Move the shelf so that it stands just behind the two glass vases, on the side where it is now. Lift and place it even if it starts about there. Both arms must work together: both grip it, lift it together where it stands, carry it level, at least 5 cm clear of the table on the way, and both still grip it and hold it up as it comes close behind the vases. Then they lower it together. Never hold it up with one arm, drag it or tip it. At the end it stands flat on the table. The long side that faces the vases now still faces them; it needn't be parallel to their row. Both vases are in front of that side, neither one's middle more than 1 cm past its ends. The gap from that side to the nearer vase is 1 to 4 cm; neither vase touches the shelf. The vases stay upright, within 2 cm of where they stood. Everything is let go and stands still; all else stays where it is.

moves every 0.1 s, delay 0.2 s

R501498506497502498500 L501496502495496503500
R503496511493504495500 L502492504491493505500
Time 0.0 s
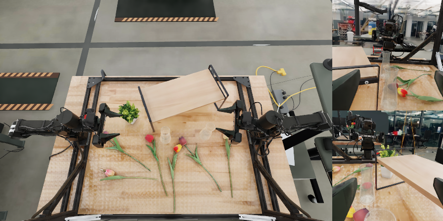C566 R556679317402502518518494598082 L453678310600492500500494400081

R506492521487508491493 L505487508484487509494
R508491527483510488493 L507485513479482512494
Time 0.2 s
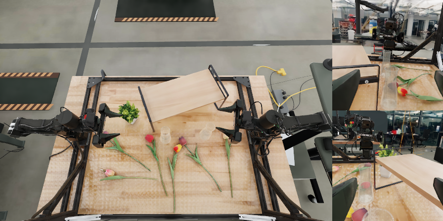C566 R556679318402504520520495598082 L453677311600495503503491400081

R510492534481512486491 L510485516474479514491
R511494536480512486495 L512489520472476516494
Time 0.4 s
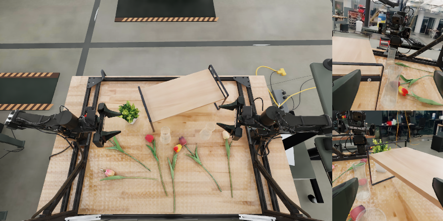C566 R557677323404513525526503597077 L454675312599503513513480403078

R511495538479512485492 L513493520472477516492
R511496539478513485494 L513495521472477516494
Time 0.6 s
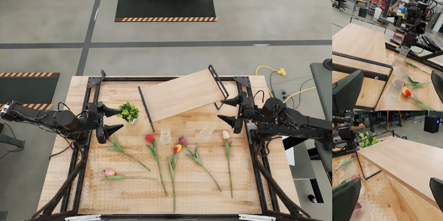C566 R559676330409526531535513593072 L456672316595516526531464412072

R512499539478513485492 L514500523472477516492
R511501539479513485495 L516502522471477516494
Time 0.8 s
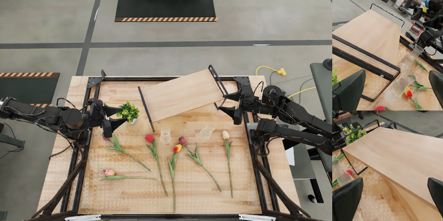C566 R562675337415541533545522587068 L458670320587533537549453427068

R512502539479513485492 L516505522472477517492
R511503537479513485494 L516506522472477517494
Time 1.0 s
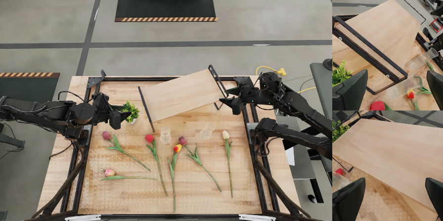C566 R564674345423555534556530578063 L461671324576551541565447446063

R511504537479513485492 L515508522472477516492
R509504535479513485495 L515509521471477516495
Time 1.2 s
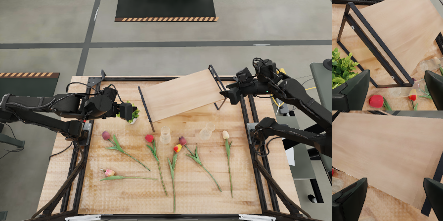C566 R566675353434568531566534567058 L465672329561568541579448468058

R508504531481512486493 L513509518474479515493
R507505526482511487495 L512508515476481513495
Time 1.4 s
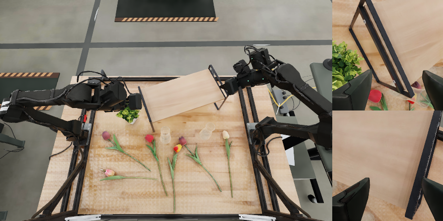C566 R568676360444579525575535556054 L468674333546581535588453492053

R506504521486509490495 L509506511482485510495
R504503516489507492500 L507505508485488508500
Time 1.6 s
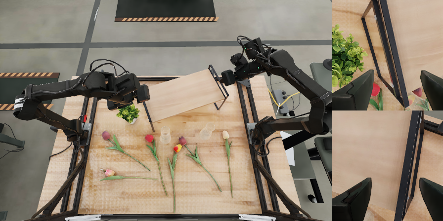C566 R569677366454587519583534545050 L470676337533591526592463513049

R502501510493505495500 L504503504491493506500
R501500505496503497500 L503502502494495504500
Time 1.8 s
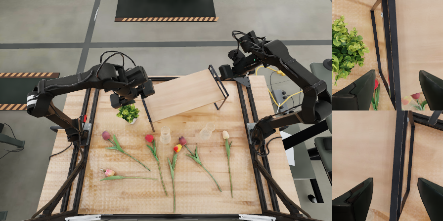C566 R570678370461591513587532537047 L472677339524595517592472526047

R501500502 L502501501497498502500
hold
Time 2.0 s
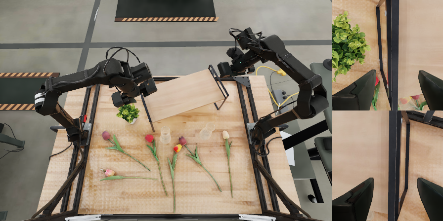C566 R570678372465593510589530533046 L473677339520597512592477532046

hold
hold
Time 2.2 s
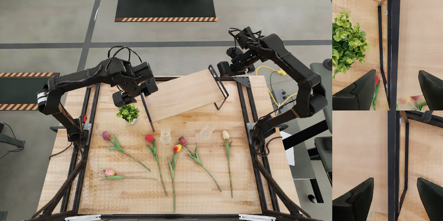C566 R571678372466593509590530532046 L473678340519598511592479534046

hold
R497505502 L501506500
R494510503 L502512500
R491517504500500500491 L503519501500500500491
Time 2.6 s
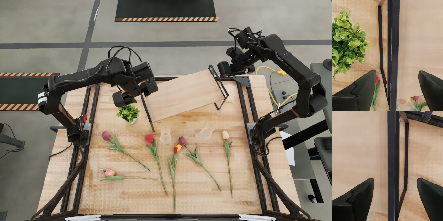C566 R571678373466593509590530532046 L473678340519598511592479534046

R489521504500500500491 L505522502500500499491
R491520504500500500484 L504522502500500500484
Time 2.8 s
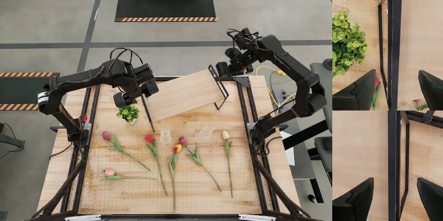C566 R569681373466593509590530532045 L474681340518598511592479534044

R492518503500500500488 L504519502500500500488
R495513502500500500483 L503514501500500500483
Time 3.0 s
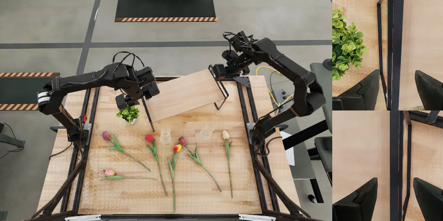C566 R567685374465593509590530532036 L475685340519598511592478534036

R496510501500500500489 L502510501500500500489
R499504500500500500485 L501505501500500500485
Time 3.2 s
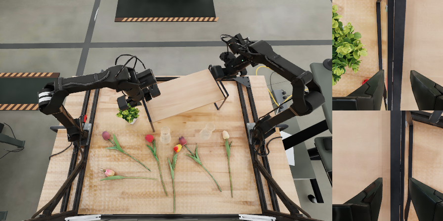C566 R566688375465593509590530532025 L475689340519598511592478534025

R500502500499500500490 L500502500500500500490
R500500500500500500495 L499501500500500500494
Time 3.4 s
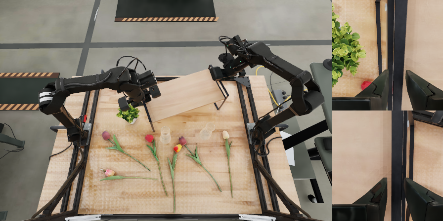C566 R565690375465593510590530532016 L476690341519598511592478534016

hold
hold
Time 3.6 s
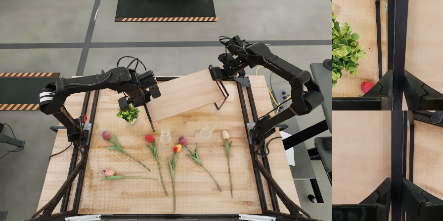C566 R565690375465593509590530532010 L476691341519598511592478534010

hold
hold
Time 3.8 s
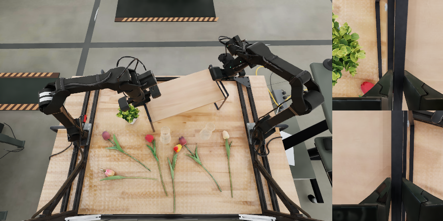C566 R565690375465593509590530532010 L476691341520597511592478534010

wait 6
R500495500500500500490 L500495500500500500490
R500491500500500500490 L500491500500500501490
R500481500500500500490 L501480500500500500491
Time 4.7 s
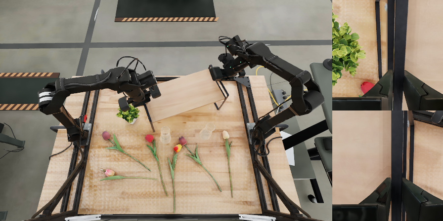C566 R565690375466593509590530532010 L476691341519597511592478534010

R500471500 L501471501
R499465501 L502465501
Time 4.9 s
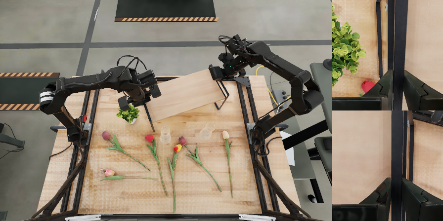C566 R565688375466594509590530532010 L476689341518598510592479534010

R500465501 L501464500
R500471500 L501470500
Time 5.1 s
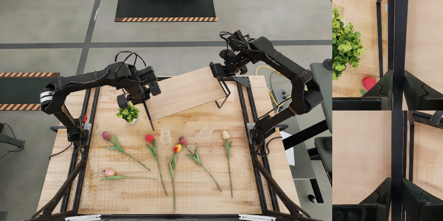C566 R565682375466594509590530532010 L476683341518598510592480534010

R500476500 L501476500
R500487500 L501487501
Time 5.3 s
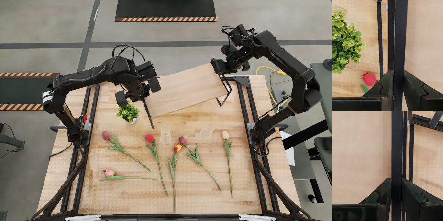C566 R565676375466594509590530532010 L476677341518598510592480534010

R499494501 L501494500
R499498501 L501498500
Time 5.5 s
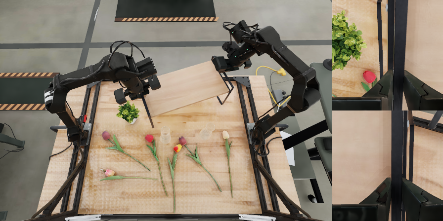C566 R565672375466594509590530532010 L476673341518598510592480534010

R500498501 L501497500
R500498500 L501497500
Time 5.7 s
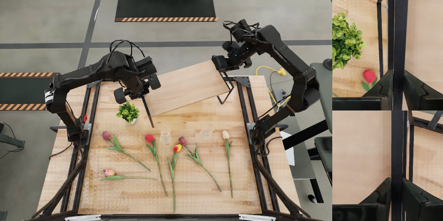C566 R565672375466594509590529532010 L476673341518598510592480534010

R500498500 L501497500
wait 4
R505500501500500500506 L506500502501500500507
R511501502 L511501503
R513506503 L513506502
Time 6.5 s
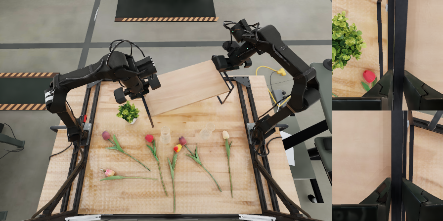C566 R565672375466594509590529532010 L476672341518598511592480534010

R511511502 L512510502
R506519501 L506520502
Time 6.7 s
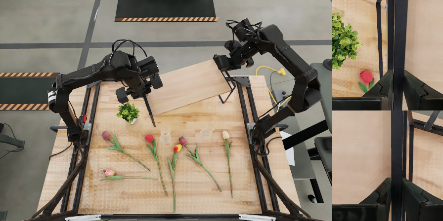C566 R568672376466594509590529532010 L479673341518598511592479534010

R502525500 L502527501
R500529500 L500530500
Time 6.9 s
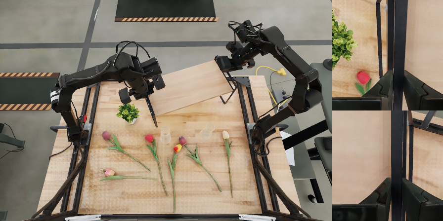C566 R570675376466594509590529532010 L481675342518598511592479534010

R500528500 L500529500
R500522500 L499523500
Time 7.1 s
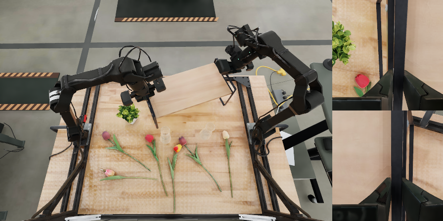C566 R570680376466594509590529532010 L481681342518598511592479534010

R500518500 L499517501
R500512499 L499512500
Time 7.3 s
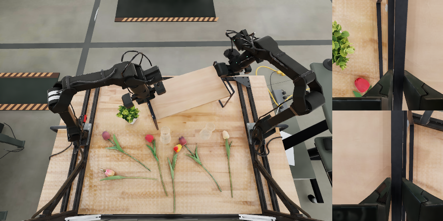C566 R570685376466594509590529532010 L481686342518598511592479534010

R499508499 L499509500
R500506499 L500507500
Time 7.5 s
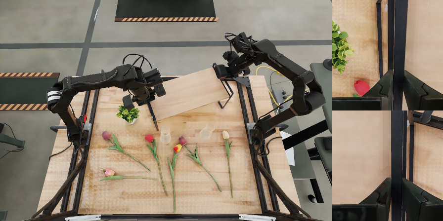C566 R570688376466594509590530532010 L481689342518598511592479534010

R500505500 L499505500
R500504500 L499504500
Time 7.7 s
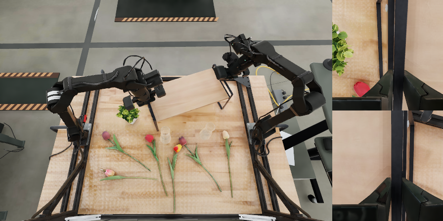C566 R570690376466594509590530532010 L481691342518598511592479534010

R500502500 L499503500
R500502499 L499503500
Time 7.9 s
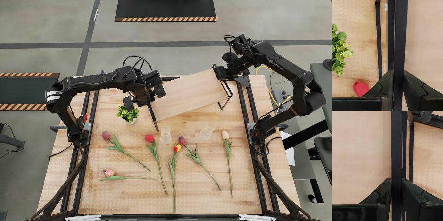C566 R570690376466593510590530532010 L481691342519597512592478534010

R500502499 L499503500
R500502499 L499503500
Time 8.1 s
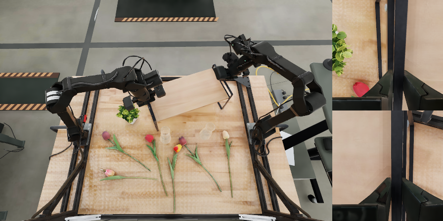C566 R570690376466593510590530532010 L481691342519597512592478534010

R500502499 L499503501
R500502499 L499502500
hold
L500502500
L500502500
R500501500499500500520 L500501500500500500520
R500501500499500500520 L499501500500500500520
R500501500500500500513 L500500500500500500513
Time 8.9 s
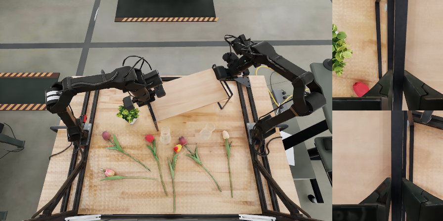C566 R570690376466593510590530532013 L481691342519598511592478534013

L501498500
L500498500
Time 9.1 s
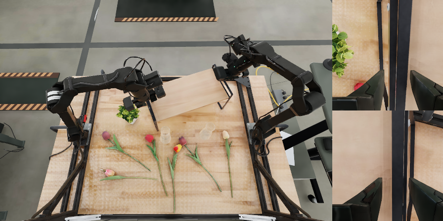C566 R570691376465593509590530532029 L481692342518598511592479534028

hold
hold
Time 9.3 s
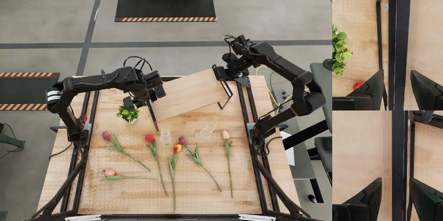C566 R570691376465593509590530532029 L481692342518598511592479534029

R502495499500500500510 L499495500500500500511
R504491499500500500510 L498490499500500500511
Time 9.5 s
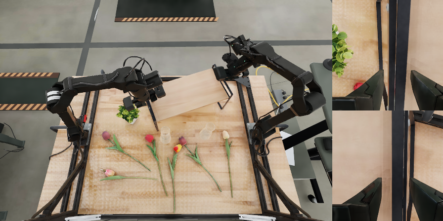C566 R570691376465593509590530532029 L481692342518598511592479534029

R508481498500500500512 L496480498500500500512
R510473496500500500507 L494472496500500499506
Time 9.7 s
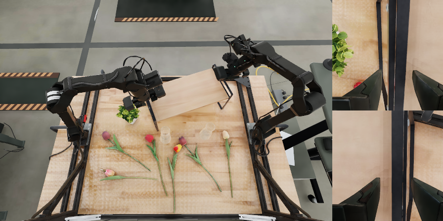C566 R570690375466593509590530532035 L480691341518598511592479534035

R511470495 L493469496
R511471496 L494470497
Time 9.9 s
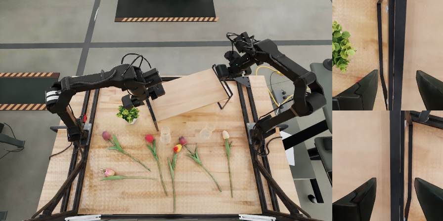C566 R572685375466593509590530532042 L480686341518598511592479534042

R508479497 L495477498
R505485498 L496484498
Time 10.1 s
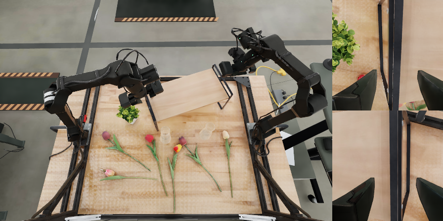C566 R574679374466593509590530531044 L478680340519597511592478534044

R502493499 L498493499
R501497500 L500497500
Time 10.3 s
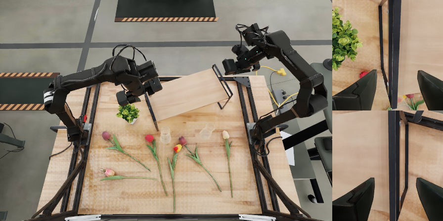C566 R576675374466593509590530531044 L477676340519597511592478534044

hold
hold
